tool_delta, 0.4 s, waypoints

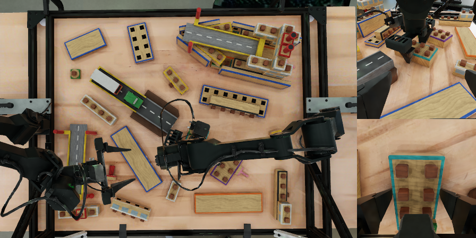R 45 838 -73, 0 100 0, -94 0 35, 79. L -145 728 -118, 93 35 13, 15 -3 -99, 79. Camera 851, 0 100 2, 100 0 0

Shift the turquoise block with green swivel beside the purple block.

R500499495500500500460 L500500500500500500501
